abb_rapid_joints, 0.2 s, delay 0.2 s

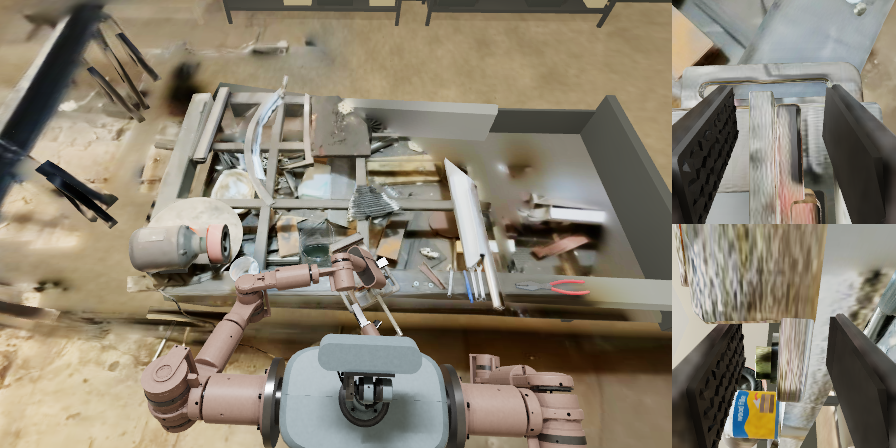R joints -81 89 4 -50 73 -61 44, 371 -1 10, 88 47 1, 3 -5 -100, 37. L joints 24 102 -3 -66 -55 56 -19, 485 -96 85, 26 -47 -84, -89 -46 -1, 38. Camera -89 38 1318, 54 3 -84, 4 -100 -1
T_ROB_R: MoveAbsJ [-81.2,89.4,4.2,-49.5,73.3,-60.7,44.0], vmax, fine, tool0;
T_ROB_R: g_MoveTo 37.1;
T_ROB_L: MoveAbsJ [23.8,101.5,-2.7,-66.4,-55.2,56.3,-18.7], vmax, fine, tool0;
T_ROB_L: g_MoveTo 37.9;

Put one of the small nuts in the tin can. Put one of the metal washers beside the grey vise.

T_ROB_R: MoveAbsJ [-84.3,81.3,3.8,-69.7,81.0,-55.6,28.2], vmax, fine, tool0;
T_ROB_R: g_MoveTo 37.6;
T_ROB_L: MoveAbsJ [17.1,97.1,-4.0,-72.2,-64.1,65.7,-16.4], vmax, fine, tool0;
T_ROB_L: g_MoveTo 37.3;
